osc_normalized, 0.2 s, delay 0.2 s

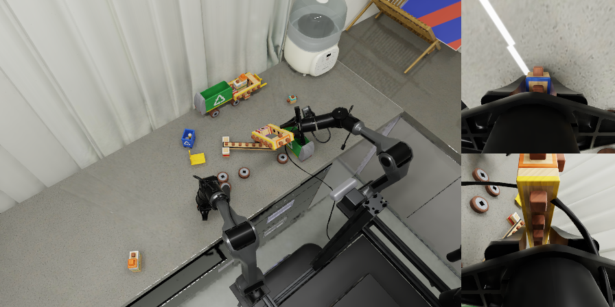R 367 -139 225, 57 76 -31, 55 -8 83, 31. L 358 275 40, 8 11 -99, 86 -52 1, 31. Camera -135 486 1302, 43 -30 -85, -58 -81 0

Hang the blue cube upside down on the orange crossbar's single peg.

[-0.002, 0.005, 0.004, -0.101, -0.065, -0.001, 1.00, -0.001, 0.000, 0.120, -0.009, -0.065, -0.009, 1.00]
